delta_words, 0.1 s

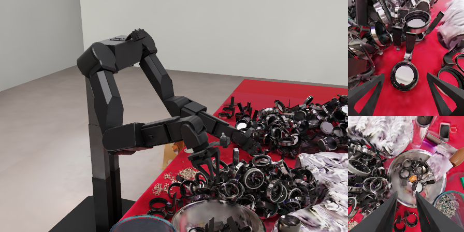R 129 608 1120, 43 87 -25, -52 0 -86, 39. L 391 789 1700, 74 61 29, 37 -1 -93, 93. Base. Camera 835, 0 34 94, 100 0 0

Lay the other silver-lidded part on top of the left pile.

R right 0 tipaway 0 open 1 L right 6 down 13 away 5 tipaway 0 open 1 B500500500
